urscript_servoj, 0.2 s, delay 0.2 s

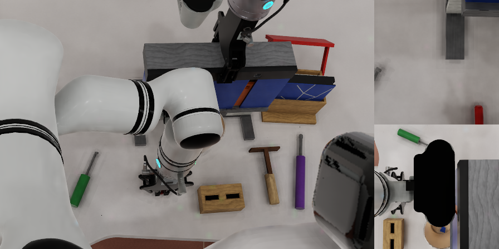R joints 104 99 38 37 100 -89 -221, 369 3 232, 0 0 -100, 100 5 0, 52. L joints -59 -106 158 81 -57 -65 -88, 230 73 14, 0 0 -100, 5 -100 0, 8. Camera -2 201 860, 38 -20 -90, -8 -98 18
servoj([1.8091, 1.7213, 0.6625, 0.6520, 1.7419, -1.5447, -3.8620]) # right
rq_move(40) # right
servoj([-1.0296, -1.8447, 2.7574, 1.4122, -0.9906, -1.1413, -1.5332]) # left
rq_move(220) # left

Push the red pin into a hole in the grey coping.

servoj([1.7973, 1.6134, 0.6795, 0.7810, 1.7519, -1.5695, -3.8177]) # right
rq_move(169) # right
servoj([-1.0251, -1.7217, 2.6970, 1.5875, -1.0263, -1.1693, -1.5499]) # left
rq_move(255) # left
